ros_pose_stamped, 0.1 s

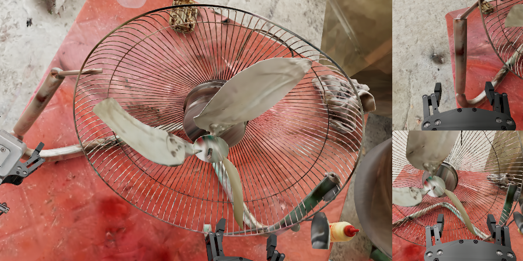R 474 -79 296, 92 -6 -39, -3 -100 7, 69. L 540 272 179, 85 -12 -51, -24 -96 -18, 69. Camera 389 162 918, 32 -20 -93, 23 -93 28
right_pose: {position: {x: 0.4741, y: -0.0791, z: 0.2963}, orientation: {x: 0.833, y: 0.008, z: 0.551, w: 0.039}}
right_gripper: {position: 0.0687}
left_pose: {position: {x: 0.5402, y: 0.2720, z: 0.1787}, orientation: {x: -0.855, y: 0.149, z: -0.496, w: 0.017}}
left_gripper: {position: 0.0686}

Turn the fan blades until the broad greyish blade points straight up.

right_pose: {position: {x: 0.4751, y: -0.0831, z: 0.2973}, orientation: {x: 0.833, y: 0.004, z: 0.552, w: 0.043}}
right_gripper: {position: 0.0691}
left_pose: {position: {x: 0.5400, y: 0.2721, z: 0.1787}, orientation: {x: -0.855, y: 0.149, z: -0.496, w: 0.017}}
left_gripper: {position: 0.0693}
